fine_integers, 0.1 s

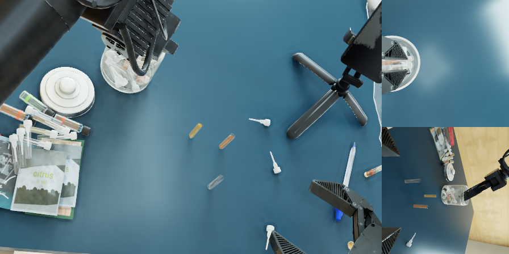R 329 -129 74, 61 70 -38, 75 -66 0, 103. L 553 93 80, 43 -20 -88, -43 -90 -1, 16. Camera 116 226 703, 43 -29 -86, 1 -94 33
32937,-12944,7446,-20770,-9400,-13966,10300,55261,9321,8046,28803,-6501,7222,1559

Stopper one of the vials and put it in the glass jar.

32940,-12942,7443,-20769,-9388,-13966,10300,55357,9323,8221,28778,-6476,7215,2407
